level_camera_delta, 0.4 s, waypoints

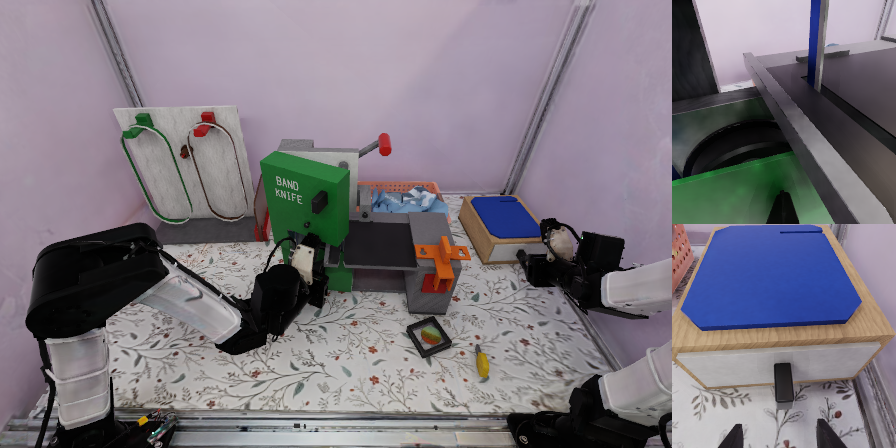R 472 571 539, 0 51 86, 100 -2 2, 42. L -39 532 493, 42 18 89, 90 2 -43, 1. Camera 647, -1 64 77, 100 1 0

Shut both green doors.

R500500500500500500499 L488499514501491497501
